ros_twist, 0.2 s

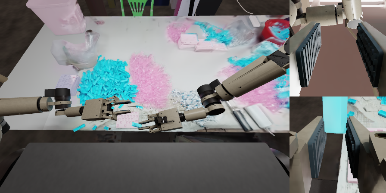R 238 20 151, -12 89 -43, 99 10 -7, 16. L 291 71 281, 1 -97 25, 100 1 0, 30. Base. Head 0 66. Camera 173 2 640, 41 0 -91, 0 -100 -1

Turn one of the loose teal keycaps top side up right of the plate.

right_twist: {linear: {x: -0.017, y: -0.268, z: -0.297}, angular: {x: -1.61, y: -0.19, z: 0.01}}
right_gripper: {position: 0.012}
left_twist: {linear: {x: 0.000, y: 0.000, z: 0.000}, angular: {x: 0.00, y: 0.00, z: 0.00}}
left_gripper: {position: 0.031}
cmd_vel: {linear: {x: 0.000, y: 0.000}, angular: {z: 0.00}}
head: {pan: 0.00, tilt: 0.00}
